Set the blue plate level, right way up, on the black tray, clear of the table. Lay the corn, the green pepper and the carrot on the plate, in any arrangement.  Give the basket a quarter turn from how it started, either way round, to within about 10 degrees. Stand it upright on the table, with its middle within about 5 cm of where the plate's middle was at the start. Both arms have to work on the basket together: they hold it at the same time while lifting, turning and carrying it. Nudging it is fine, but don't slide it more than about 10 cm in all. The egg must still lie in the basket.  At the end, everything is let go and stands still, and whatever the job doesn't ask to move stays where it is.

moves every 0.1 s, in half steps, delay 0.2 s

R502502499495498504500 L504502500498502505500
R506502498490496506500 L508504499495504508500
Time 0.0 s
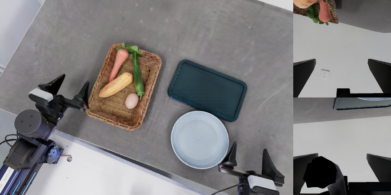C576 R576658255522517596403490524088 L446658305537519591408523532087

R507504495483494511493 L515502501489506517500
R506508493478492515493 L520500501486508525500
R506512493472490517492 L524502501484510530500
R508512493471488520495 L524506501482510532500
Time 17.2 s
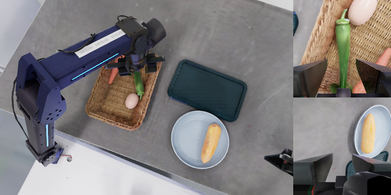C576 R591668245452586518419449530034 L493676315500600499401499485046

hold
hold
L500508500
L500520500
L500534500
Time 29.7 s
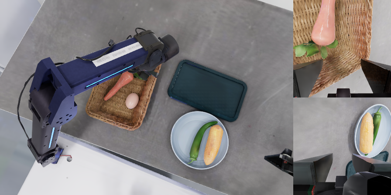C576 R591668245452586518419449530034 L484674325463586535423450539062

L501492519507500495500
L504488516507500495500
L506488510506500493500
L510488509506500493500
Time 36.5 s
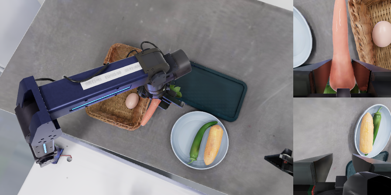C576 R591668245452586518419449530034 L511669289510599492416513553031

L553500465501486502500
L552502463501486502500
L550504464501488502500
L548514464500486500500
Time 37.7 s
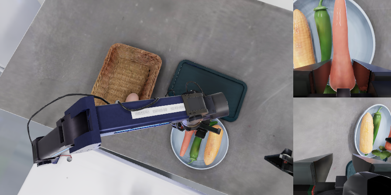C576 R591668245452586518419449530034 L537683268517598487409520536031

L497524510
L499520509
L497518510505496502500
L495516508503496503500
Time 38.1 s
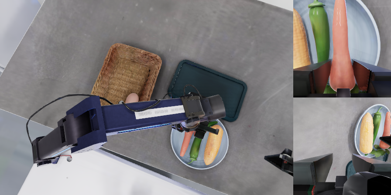C576 R591668245452586518419449530034 L538688268518598488409522535031

L495514508503496503500
L497516508505498502500
L495516510506498504500
L495510510504498505500
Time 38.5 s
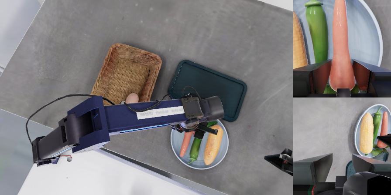C576 R591668245452586518419449530034 L538690268519597487409522535031

L495506510506498504500
L494504511506498504500
L494504513506498504500
L494504511506498504500
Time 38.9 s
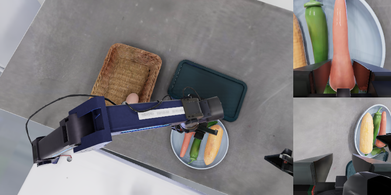C576 R591668245452586518419449530034 L538691267519597487409522535031

L494504511506498504500
L494504511506498504500
L494504511506498504500
L495504508
L494504507
L495504504
L495504504
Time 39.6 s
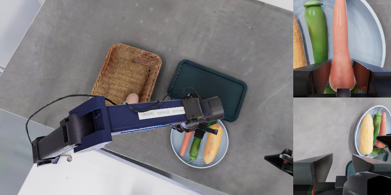C576 R591668245452586518419449530034 L538691268519598489409521535031

L497502503
L496502501
L496502501
L496502501500498500514
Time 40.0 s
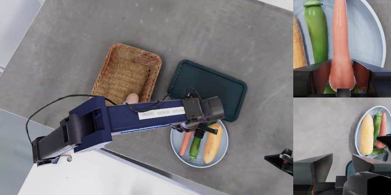C576 R591668245452586518419449530034 L538691269518598489409521535031

L498502501500500500514
L498502501499500503509
L496504500
L495504498
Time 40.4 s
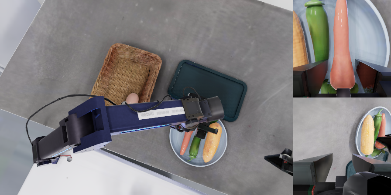C576 R591668245452586518419449530034 L539691269519598490409521535043

L495504498
L495504498
R489506504 L494490500
R476510509 L490476502
R457518516 L488452502500504500500
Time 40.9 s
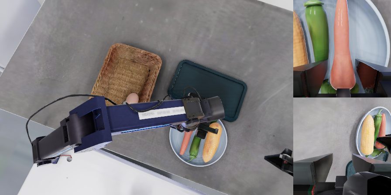C576 R591668245452586518419449530034 L539691269518598490409520535043

R443526524 L496426501500510494500
R450524526 L509420496499514487500
R456532525 L510420498501522485500
R454542524 L504420500502530484500
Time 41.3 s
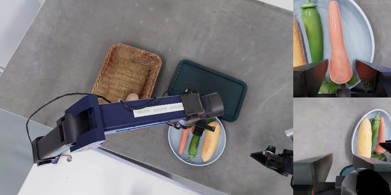C576 R582672247452586517419449528034 L534685271513599492408515537044

R459538522 L507426502502528484500
R476528520 L496434517504532483500
R485526516 L482444531504538483500
R493516509 L472456545504540483506
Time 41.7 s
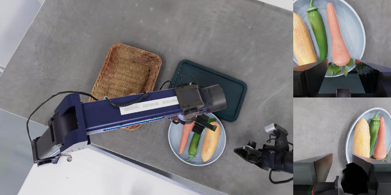C576 R573679250452586517419449529034 L532674274516598493415517550044

R498506507 L471468547504540481506
R500500504 L484476530502534482500
L489476532503534480500
L485476538503536480500
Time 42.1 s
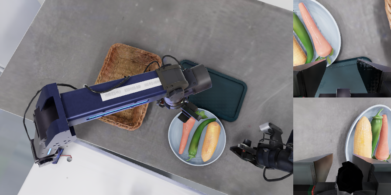C576 R572681251452586518419449529034 L523671285517598495427516567049

L486476537503532480500
L485476540505532479500
L484476542504534477500
L487476539503532480500
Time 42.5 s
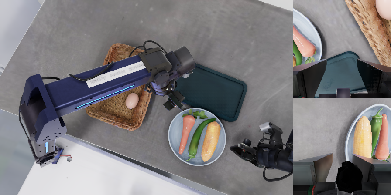C576 R572681252452586518419449529034 L516670294519598495440516578049

L488476541505532479500
L483476541505536479505
L488476537505534479500
L486476542507534478500
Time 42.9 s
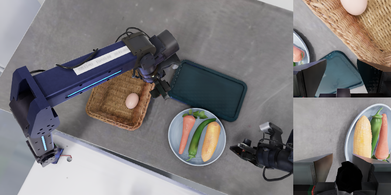C576 R572681252452586518419449529034 L508670304522597494455516588050

L482476543504536477500
L487476539505532479500
L488476541507534478500
L487478544507536478500
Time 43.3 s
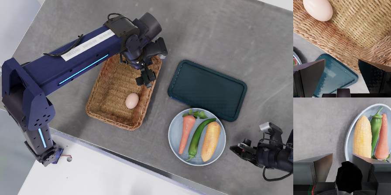C576 R572681252452586518419449529034 L499670314525597493471514595054

L488480541505532479500
L486480542505534479500
L486480546507536478500
L488480541507532478500
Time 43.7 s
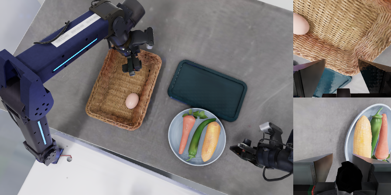C576 R572681252452586518419449529034 L492670323527596492488512599054

L489482543507534478506
L492484541507534478506
L492488540507532478500
L499490530505528479500
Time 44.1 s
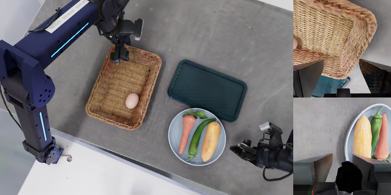C576 R572681252452586518419449529034 L484670333530595490506508599058

L509490522505524479500
L513490518505520481500
L516488515504516481500
L518486513504514481500
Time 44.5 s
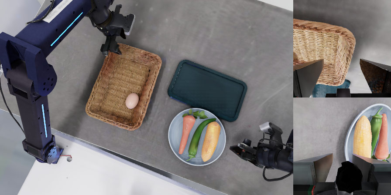C576 R572681252452586518419449529034 L479673340531594488520506598059

L518484508502510482500
L520486507504510481500
L523488509504510481500
L523490509504510483500
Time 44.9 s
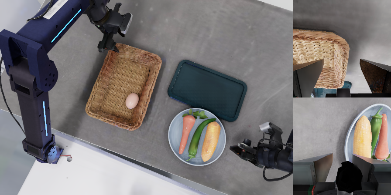C576 R572681252452586518419449529034 L477674342532594487526504596059

L524488508502508484500
L526484507502506484500
L525482503502504484500
L526480501502504484500
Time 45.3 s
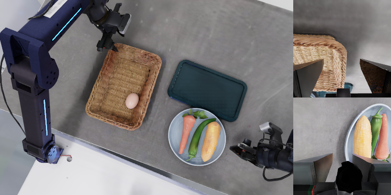C576 R572681252452586518419449529034 L476676344532594487530503595059

L526480501502502484500
L526478501502502484500
L526478501502502484500
L522480500501502487500
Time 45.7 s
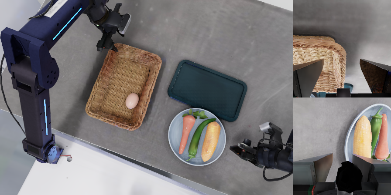C576 R572681252452586518419449529034 L477676344533593486530503595059

L515486501501502491500
L508492499
L504496499
hold
